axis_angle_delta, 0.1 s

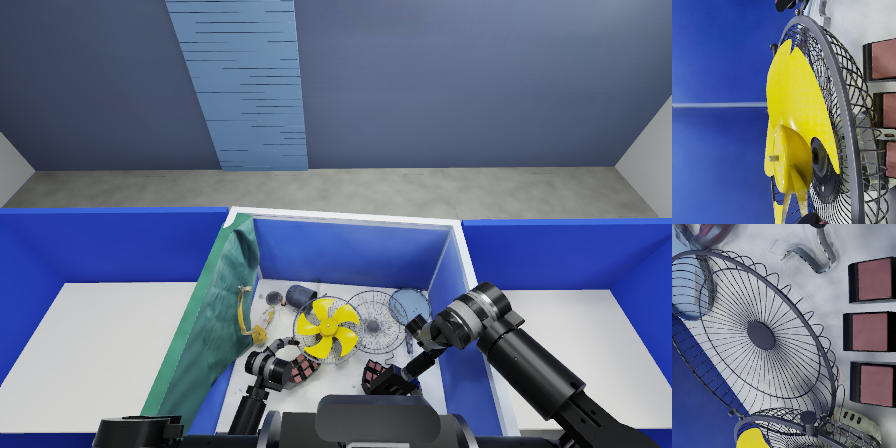R 366 -156 87, 1 -32 -95, 31 90 -30, 47, tips -25 92 161, -30 138 166, -36 160 143, -32 179 115. L 449 192 114, 93 3 -38, 22 76 61, 59, tips -26 -97 157, -15 -162 173, -21 -184 148, -29 -195 116. Camera -48 48 1421, 66 1 -75, 1 -100 -1

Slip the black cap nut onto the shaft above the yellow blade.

right position: 1.5 0.0 -1.8; rotation: 0.73 0.63 -0.27 5.6; gripper: 4.6; index: 0.0 -0.1 0.0; middle: 0.0 0.1 0.0; ring: 0.0 0.0 0.0
left position: 0.0 0.0 0.0; gripper: 5.8; thumb: -0.1 0.0 0.0; index: 0.0 0.0 0.0; ring: 0.0 -0.1 0.0
